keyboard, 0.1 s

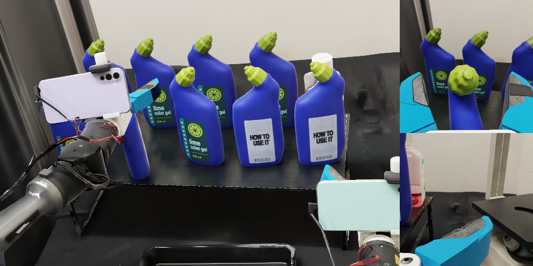R 201 647 757, 25 0 97, 97 3 -25, 141. L -235 540 972, 7 14 99, 100 -2 -7, 122. Camera 883, -9 57 82, 99 16 0

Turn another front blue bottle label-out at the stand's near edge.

L> d3 s2 e6
